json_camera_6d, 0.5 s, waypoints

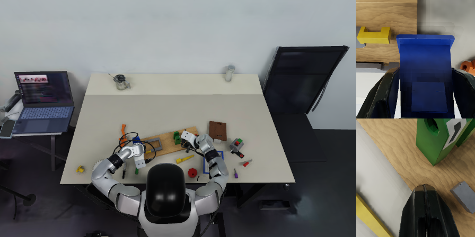R 38 153 1165, -56 27 79, 38 -76 53, 0. L -212 161 1117, -16 11 98, -96 20 -18, 49. Camera 1068, 2 -57 -82
{"right": {"position": [0.038, 0.153, 1.165], "rotation": [-0.740, -0.590, -0.322, 0.379, -0.762, 0.526], "gripper": 0.000}, "left": {"position": [-0.212, 0.161, 1.117], "rotation": [0.213, 0.974, -0.071, -0.963, 0.198, -0.183], "gripper": 0.049}}

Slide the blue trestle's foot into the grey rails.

{"right": {"position": [0.043, 0.165, 1.171], "rotation": [-0.744, -0.604, -0.286, 0.395, -0.743, 0.541], "gripper": 0.000}, "left": {"position": [-0.205, 0.160, 1.118], "rotation": [0.212, 0.975, -0.071, -0.964, 0.196, -0.181], "gripper": 0.006}}
